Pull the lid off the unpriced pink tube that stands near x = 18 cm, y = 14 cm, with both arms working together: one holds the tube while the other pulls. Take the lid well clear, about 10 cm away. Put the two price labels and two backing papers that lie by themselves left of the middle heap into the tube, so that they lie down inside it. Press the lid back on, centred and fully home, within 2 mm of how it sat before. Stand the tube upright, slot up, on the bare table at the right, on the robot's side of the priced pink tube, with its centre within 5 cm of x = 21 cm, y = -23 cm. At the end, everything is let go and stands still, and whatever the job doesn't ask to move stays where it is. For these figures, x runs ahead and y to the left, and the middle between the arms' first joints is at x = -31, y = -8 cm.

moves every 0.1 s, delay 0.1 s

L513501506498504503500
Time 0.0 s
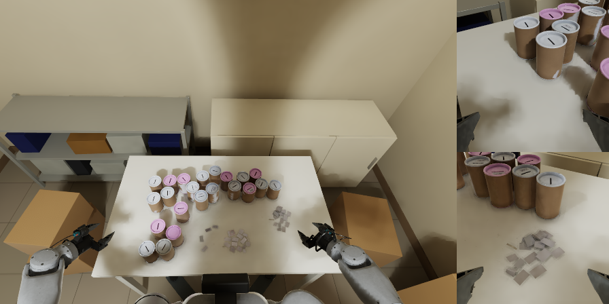C550 R596762358465557575590499543082e620683244 L373760354536555575590502456083e387701241

L526502511495507505500
L535501515495510506500
L535501515495510506500
L535502514494510506500
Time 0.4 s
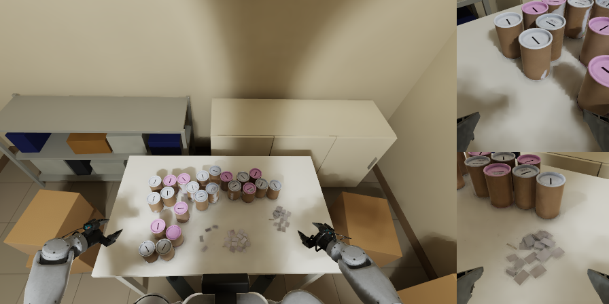C550 R596762358465557575590499543082e620683244 L383761358539562568585505447083e385699245

L523502509496507504500
L523502509496507504500
L529504511495508506500
L536501514495510506500
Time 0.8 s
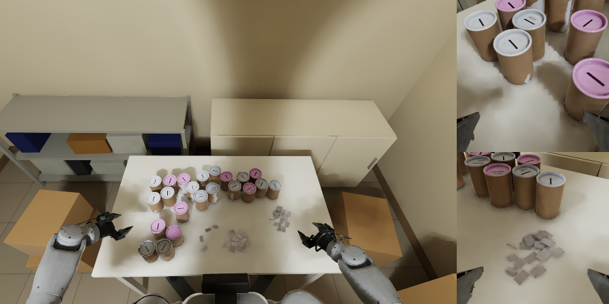C550 R596762358465557575590499543082e620683244 L393762363541570559578507438083e383695253

L524502508496507504500
L523502509496507504500
L528504511494508506500
L535502514494510507500
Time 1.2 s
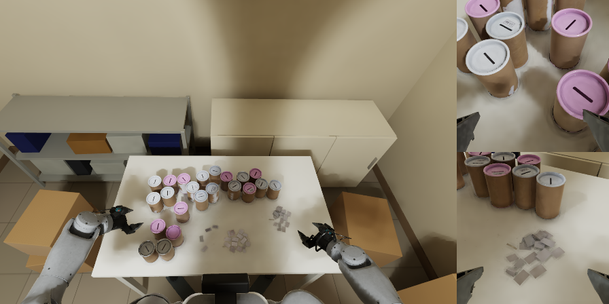C550 R596762358465557575590499543082e620683244 L404762368542576549570507429083e382690262

L524502509496507504500
L523503509496507504500
L527504511495508506500
L534502514495510507500
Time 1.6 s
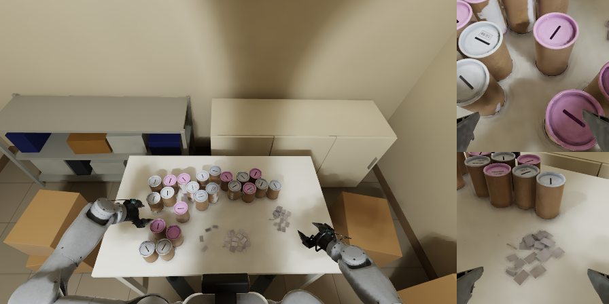C550 R596762358465557575590499543082e620683244 L415763373541582539562507421083e383684275

L523502509496506504500
L523502510496506504500
L527503512495508506500
L533501513495510506500
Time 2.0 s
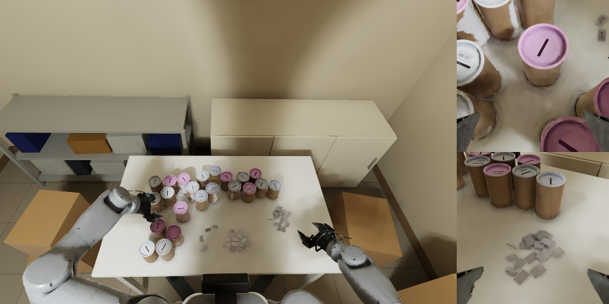C550 R596762358465557575590499543082e620683244 L426764378539587530553505415083e388679288

L523502509496507504500
L519502508496505504500
L517502507496505504500
L518500507498505503500
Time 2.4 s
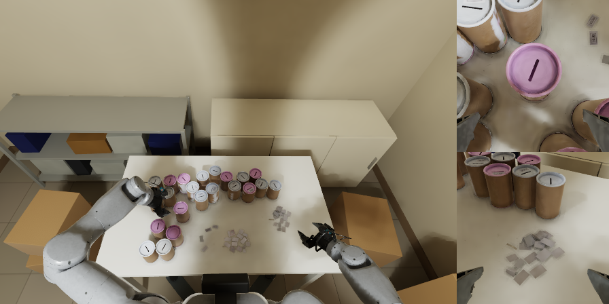C550 R596762358465557575590499543082e620683244 L435764383535591520544503410083e394675300

L513501506498504502500
L511501504498503502500e514491514
L509501504499502502500e513491512
L505500504499502502500
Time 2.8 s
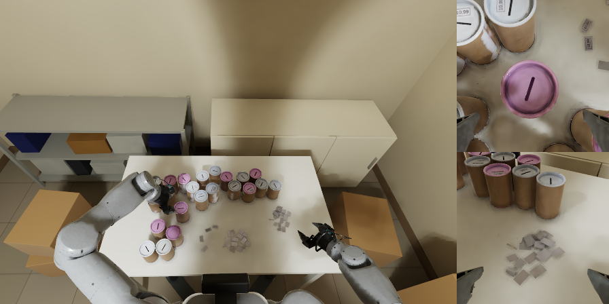C550 R596762358465557575590499543082e620683244 L441764385534593516539501408083e399673307

L505500503
L506501502499502501500
L506501502
L506501502499502501500
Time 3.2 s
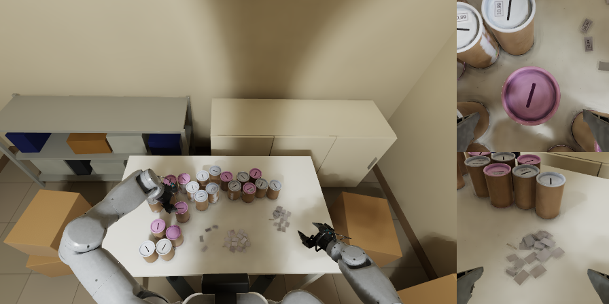C550 R596762358465557575590499543082e620683244 L443764386533594514537501407083e402672310

L503501501e507496506
Le505496503
hold
hold
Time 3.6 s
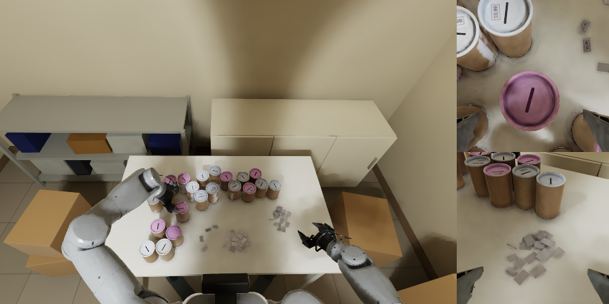C550 R596762358465557575590499543082e620683244 L444765386532594512536500407083e404671312

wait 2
L506513503
L512526505
L512527502
L507524500
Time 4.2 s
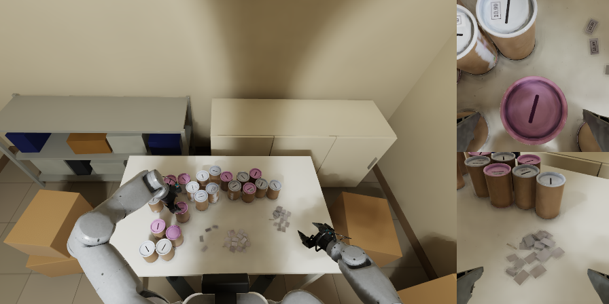C550 R596762358465557575590499543082e620683244 L446771388532594513536501407083e406673314

L503521500e510504509
L502518499e510501508
L498513499
L499510499
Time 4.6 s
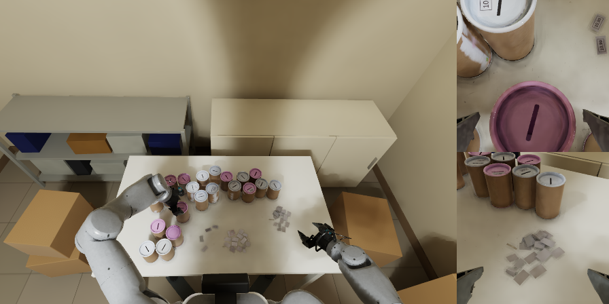C550 R596762358465557575590499543082e620683244 L448778389532594513536501407083e409676318

L499507499499500500472
L500503499499500500472
L500501499500500500484
L500501498500500500486
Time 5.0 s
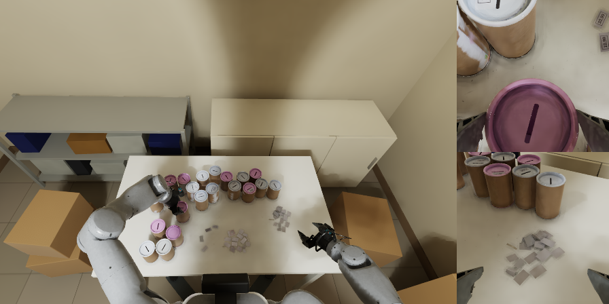C550 R596762358465557575590499543082e620683244 L447780389532594513536500407070e410677318

L500501498499500500486
L500501499499500500486e503497502
L500491499
L499481499
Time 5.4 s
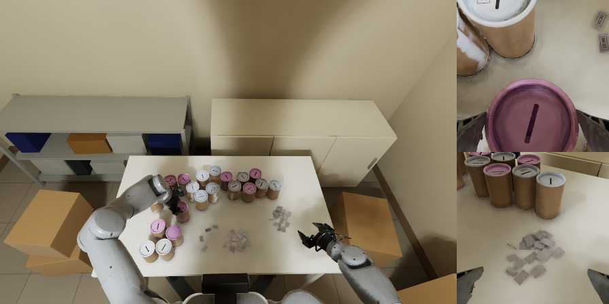C550 R596762358465557575590499543082e620683244 L448780389532594512536500407070e410676318

L500484501
L499494501
hold
hold
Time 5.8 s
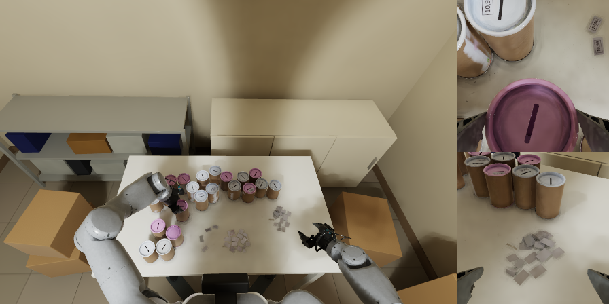C550 R596762358465557575590499543082e620683244 L448775389532594512535500406070e410673318

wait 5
L514499494
L527499489
L535498486
L536498486501500500490
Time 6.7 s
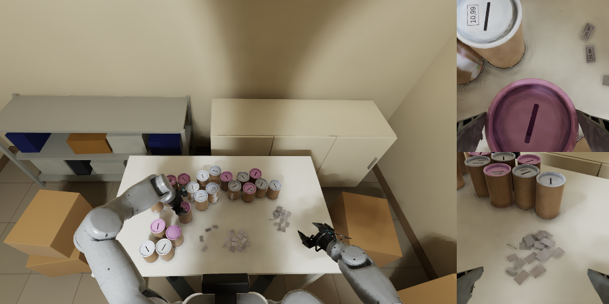C550 R596762358465557575590499543082e620683244 L454776386532594512536500407070e410672317

L536498486
L526498490e509492504
R493503503501498500500 L526499495e514493507
R487506506501497501500 L530500497
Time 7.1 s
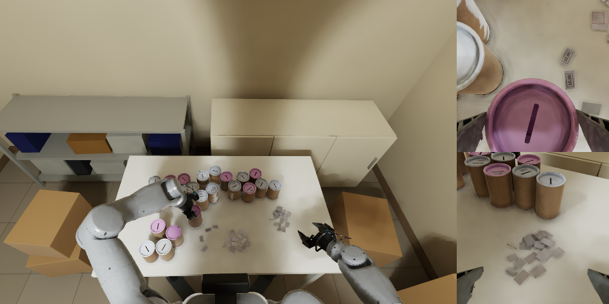C550 R596762358465556575590499544082e620683244 L466775382532594513537500407070e413670319

R483508507501496502500 L537500494
R488505505501497501500 L527500495500500500490
R483508507501496501500 L527501499
R475512511502494502500 L533501504
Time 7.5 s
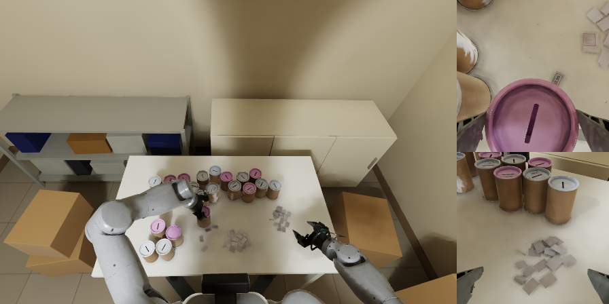C550 R590764360460554574588499548082e621685249 L478775381532594513538500407070e419670322

R469514512502492502500 L539500504e530499514
R479511508501495501500 L527500503e524496509
R479511508501495502500 L525501505
R475513510502494502500 L530501508
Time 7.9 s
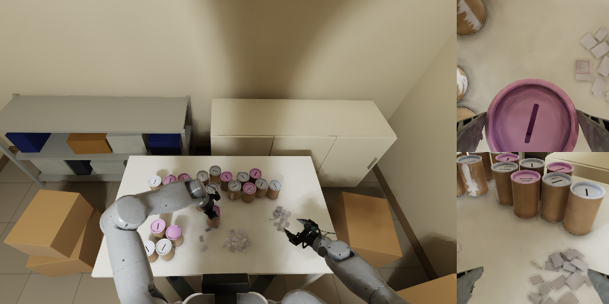C550 R581768364453551572584500555082e623687258 L490775382532594513538500407070e427670327

R469515511502493502500 L538501506
R478511507501494501500 L527501504
R478511507501494501500 L527501505500500500490e527499505
R474512510502494502500 L532501507e534500506
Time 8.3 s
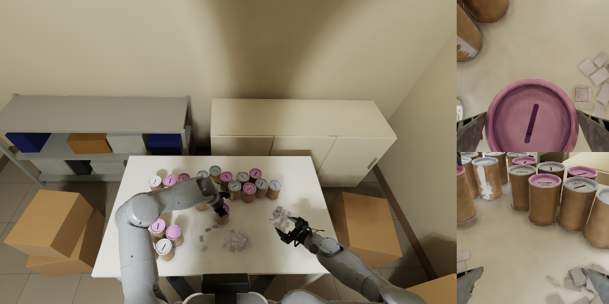C550 R571772368446548569579500561082e623690268 L502775385532594513538500407070e437672330

R469515511502493502500 L537501508
R478511507501495502500 L525502504
R478511507501494502500 L527501503
R474513510502493502500 L532501506500499500490e532504501
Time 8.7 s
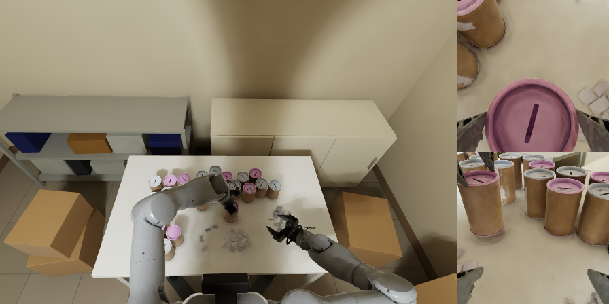C550 R561776372439544566574500567082e621693278 L513775388531594513538500408070e448673332

R471514510502493502500 L537501505e537505500
R477512507501495501500 L526501504
R489507502 L519504503
R497503500 L517507503
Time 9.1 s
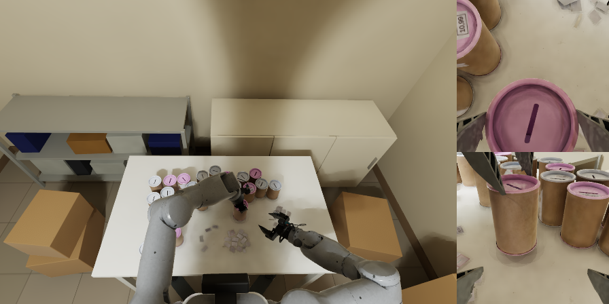C550 R552780375434541563568500573082e619697287 L525775391531594513539500408070e459676333

L517508501
L514507501e519504497
L511505501e518502496
L507503502
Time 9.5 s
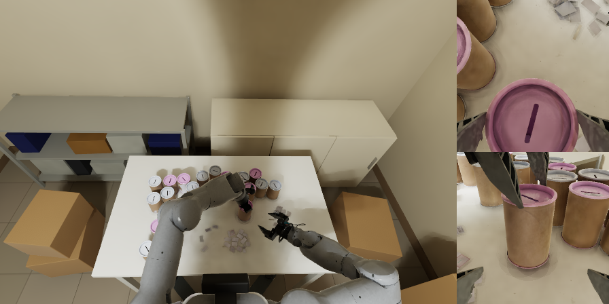C550 R552780375433541562568500573082e618697287 L531778392532594513539499408070e466679333

L506502502
L506504500
L506504500
L505503499
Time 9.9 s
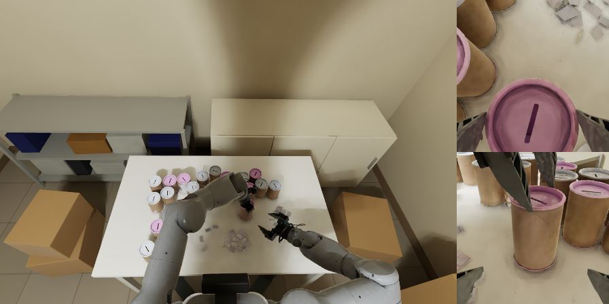C550 R552781375433541562568500573082e618697287 L533779393532594513539500408070e469680332

L502504499
L501505500e506500498
L500504500e506499498
hold
